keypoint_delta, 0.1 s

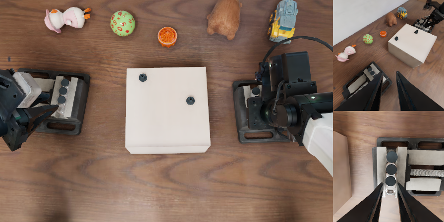R 211 640 177, -1 96 27, 100 0 4, 27. L -223 509 158, 60 62 50, 64 0 -77, 26. Camera 712, -1 96 27, 100 1 0

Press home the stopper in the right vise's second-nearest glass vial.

R498483521500505477500505478 L500500500503500497497500504
